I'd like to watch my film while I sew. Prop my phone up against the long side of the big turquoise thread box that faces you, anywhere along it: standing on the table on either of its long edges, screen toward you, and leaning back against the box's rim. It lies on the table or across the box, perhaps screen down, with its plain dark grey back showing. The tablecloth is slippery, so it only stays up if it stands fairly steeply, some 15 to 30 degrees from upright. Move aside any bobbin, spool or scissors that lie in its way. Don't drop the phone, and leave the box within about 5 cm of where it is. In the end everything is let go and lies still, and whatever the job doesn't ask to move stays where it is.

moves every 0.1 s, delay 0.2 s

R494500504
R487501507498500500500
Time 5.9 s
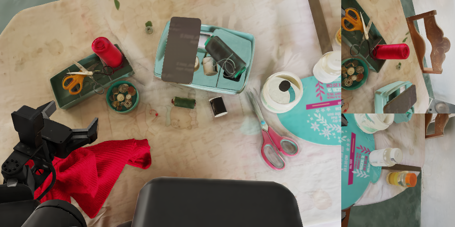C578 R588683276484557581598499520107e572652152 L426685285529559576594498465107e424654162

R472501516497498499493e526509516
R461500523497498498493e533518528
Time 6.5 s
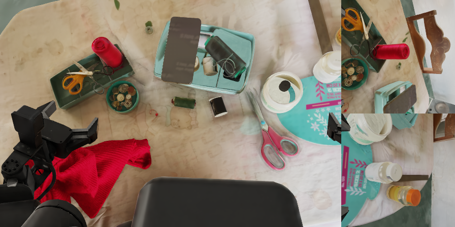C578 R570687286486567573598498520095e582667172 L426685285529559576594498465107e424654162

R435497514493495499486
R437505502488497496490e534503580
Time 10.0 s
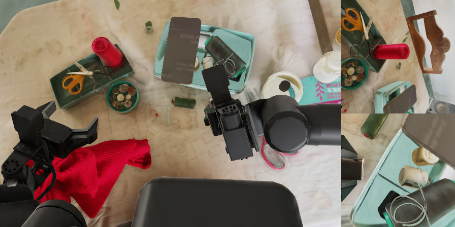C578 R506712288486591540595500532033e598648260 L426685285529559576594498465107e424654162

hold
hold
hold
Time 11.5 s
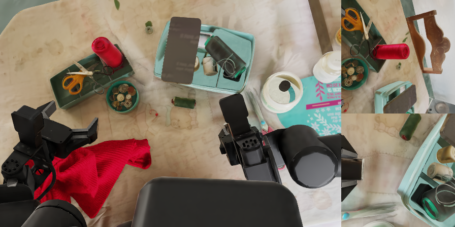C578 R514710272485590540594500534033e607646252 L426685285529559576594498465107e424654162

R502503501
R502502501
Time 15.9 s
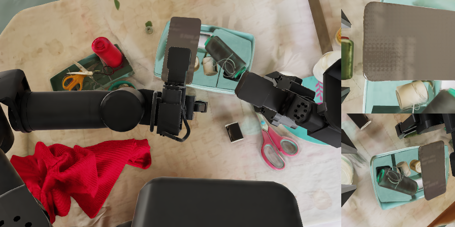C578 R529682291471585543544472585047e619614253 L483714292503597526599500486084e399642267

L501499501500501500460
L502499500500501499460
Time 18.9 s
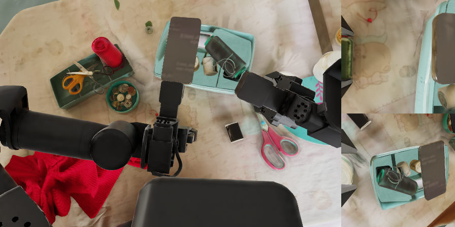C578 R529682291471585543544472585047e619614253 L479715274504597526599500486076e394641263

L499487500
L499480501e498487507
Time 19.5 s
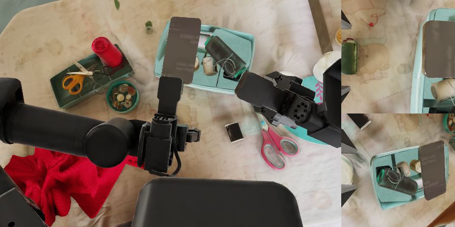C578 R529682291471585543544472585047e619614253 L480704275504597523599500485081e394634267

L504473556497500501508
L506477564496500500508
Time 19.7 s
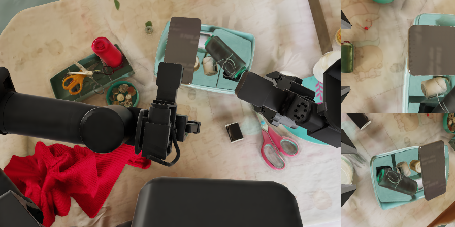C578 R529682291471585543544472585047e619614253 L480699282503598519599500485081e395629270

L505478568495499501510
L505478568495499501506
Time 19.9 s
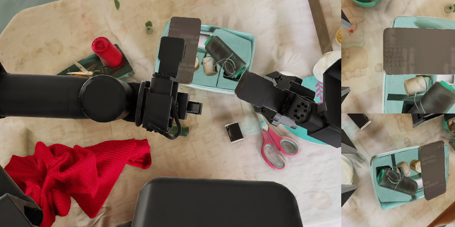C578 R529682291471585543544472585047e619614253 L481695293503599514599500484088e397624274

L505480567495499501508
L505481565494498501506e535478525
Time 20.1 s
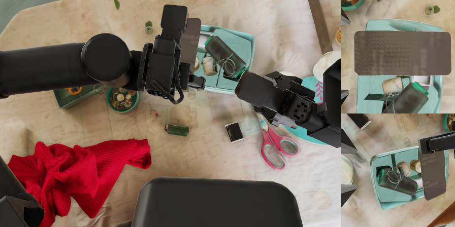C578 R529682291471585543544472585047e619614253 L483691306502600509599500484093e402621279

L504489554495498501507e535482522
L501497546497499501500
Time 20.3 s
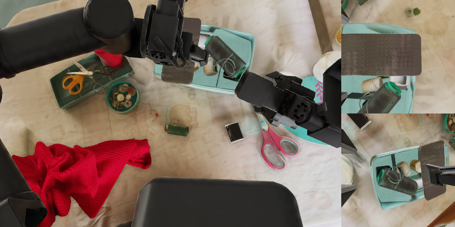C578 R529682291471585543544472585047e619614253 L484687318501600504599499484097e409617283

L500508528
L500513518499499501500
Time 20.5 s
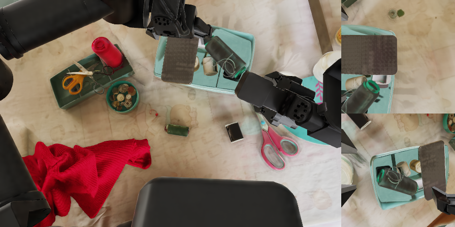C578 R529682291471585543544472585047e619614253 L485686327501600501599499485100e415615287

L500514507
L500513501
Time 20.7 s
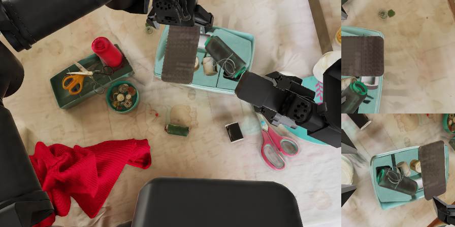C578 R529682291471585543544472585047e619614253 L485688331501600501599499485101e418615288

L499507499
L499503499
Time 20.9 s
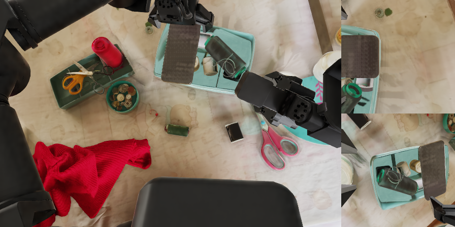C578 R529682291471585543544472585047e619614253 L485690332500600501599500486101e420616289

hold
hold
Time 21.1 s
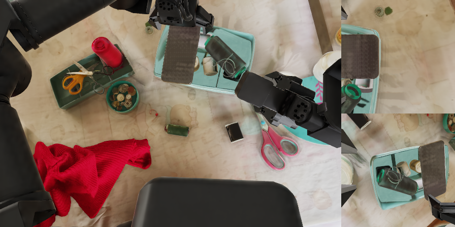C578 R529682291471585543544472585047e619614253 L485691332500600500599500485101e420616289

L500505503
L500508505
L500515505499501500495
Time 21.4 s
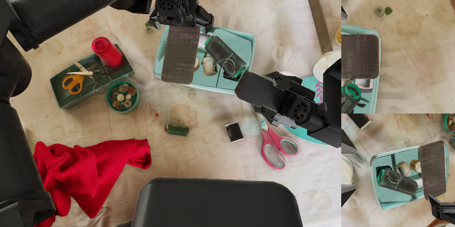C578 R529682291471585543544472585047e619614253 L485692332500600501599500486101e420617289

L501520506499501500495
L500520503
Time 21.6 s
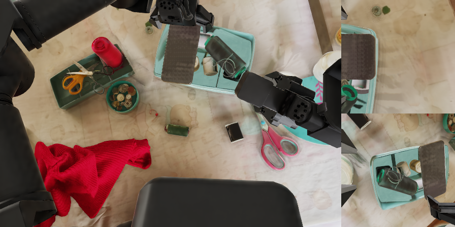C578 R529682291471585543544472585047e619614253 L485694334501600500599499485100e422618289

L500517500
L499512499
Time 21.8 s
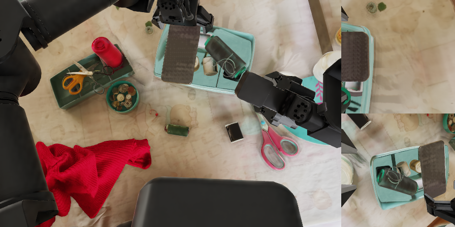C578 R529682291471585543544472585047e619614253 L486698335500600500599500485097e423619290

L500508499
L500504499500500500460
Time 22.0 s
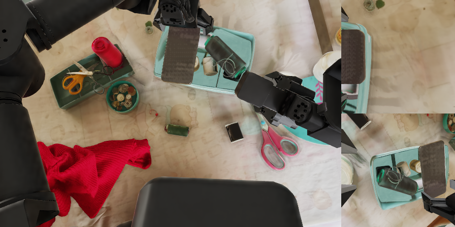C578 R529682291471585543544472585047e619614253 L485701334500600500599500485097e424620290

L500501499500500500460
L500500500500500500460
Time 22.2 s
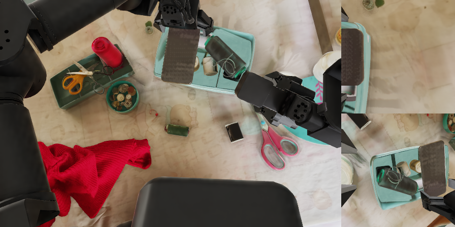C578 R529682291471585543544472585047e619614253 L485701334500600500599500485087e424621290

L499500500500500500460
L499500500500500500460
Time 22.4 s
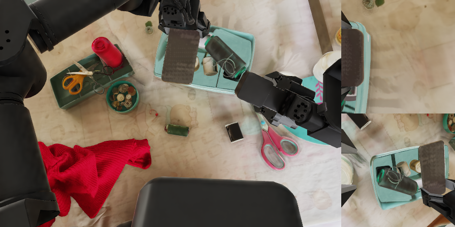C578 R529682291471585543544472585047e619614253 L486701334500600500599500485079e424621290

L500500500500500500460
hold
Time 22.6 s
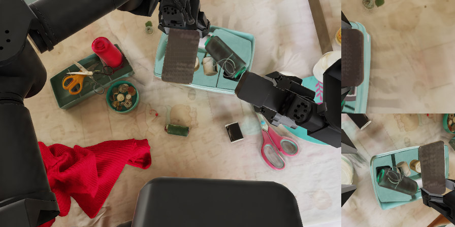C578 R529682291471585543544472585047e619614253 L485701334500600500599500485079e424621290

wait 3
R498498500500497499500 L500497500
R496497499501494498500 L500493500
R492492500504489497500 L500485500
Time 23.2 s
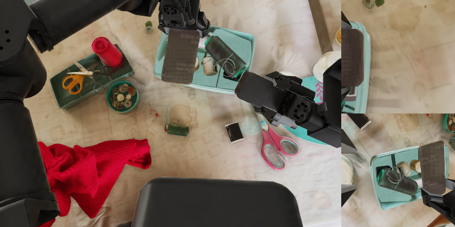C578 R529682291471586542543472586047e619614254 L485701334500600500599500485079e424621290

R488490499505484496500 L500479501
R483486498507479495500 L503474498500501496490
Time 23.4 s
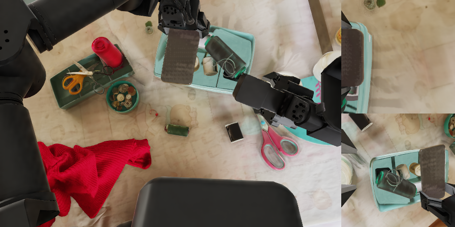C578 R528681290470586541536470588047e618613255 L485699334500600499599500485079e424620289

R481484497508476495500 L505473494499501492490
R480484497508475494495 L507476487497503487490
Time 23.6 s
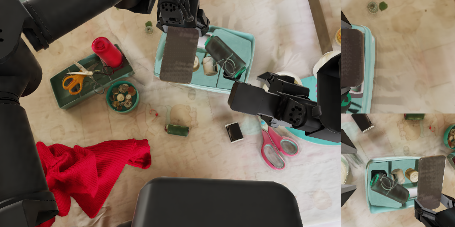C578 R525679290467585540521465591047e617611258 L486695333502600499599498484079e422618289

R481484497508475494495 L509479482496504484490
R481485495508474494495 L510483478495504481490
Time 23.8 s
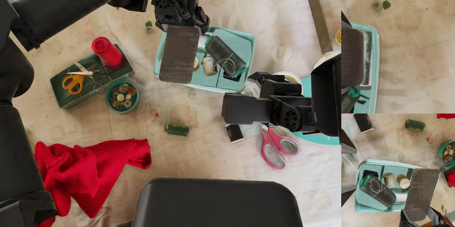C578 R520676290463584539503459591045e615609260 L487690330511599496598489483079e418617288

R482486494508474493500 L511485474494505479490
R483487494508475493500 L510488473494505478490e478518485
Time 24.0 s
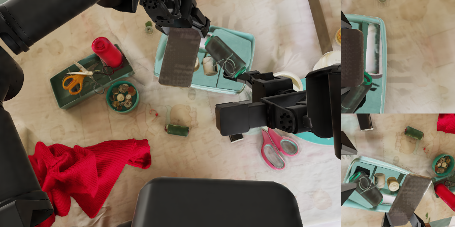C578 R516673289459584536484455588042e613605262 L489687326524597492595475480079e413617286

R483487495508475493500 L511489474494505478490e481520485
R484487496507475493500 L511492474494505478490
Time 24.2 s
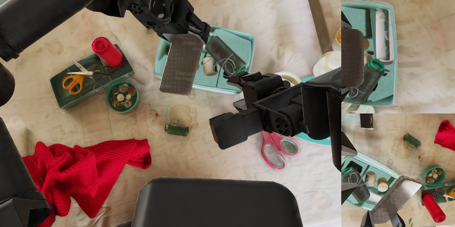C578 R512670288457584533466451580041e612600262 L491684320538592487589460478079e409620283

R484487497507475492500 L511492474494505478490
R485488500508476493500e492481502 L510493474494505478490
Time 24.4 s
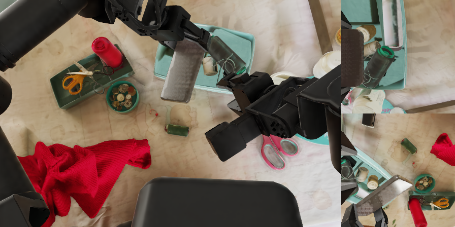C578 R508667286454584528449449569041e610594263 L494682315552583481580445477079e405624280

R484488500508477494500e492486503 L511493473494505478490
R486495500505482495500 L510493476494504481490
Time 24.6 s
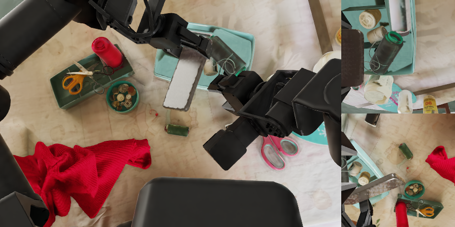C578 R504664286454585525435448555041e609590264 L496681309563573475569432477079e403628277

R486500502505486495500 L508494479495504483490
R488508504503491497500 L506495485496503487490
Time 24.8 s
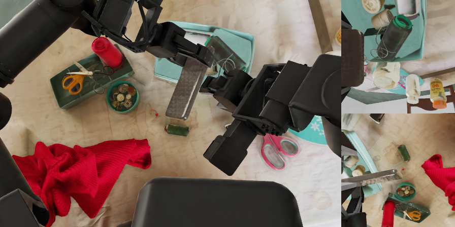C578 R501663285453586522426449543041e606588265 L498680304572562470558422478079e402631275

R489513504501495498500 L504496489497502491490
R492516504 L503497495499501495490
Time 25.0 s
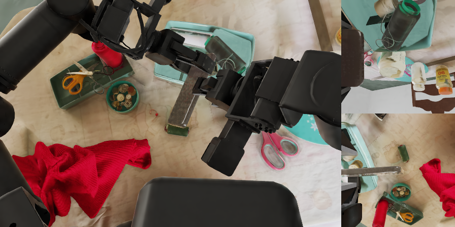C578 R498664286454586521422449536041e603587267 L499679300577554466550416479079e401634273

R493516503 L502498498
R496513503 L501497500
